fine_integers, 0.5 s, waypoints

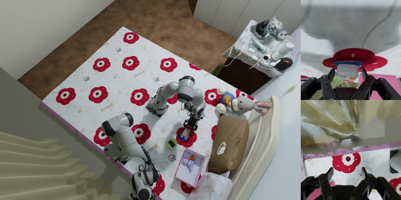R 348 -410 275, 0 -1 -100, -99 13 0, 82. L 379 270 43, 10 -75 -66, 99 12 2, 78. Camera 296 -279 1729, -24 32 -91, 80 60 0
34791,-40968,27538,20665,-23637,118,8196,37907,26993,4305,15979,17878,-7085,7796

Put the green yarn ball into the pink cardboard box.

34808,-41000,27532,20685,-23630,119,8185,35054,16651,10960,20052,19346,-4568,8960
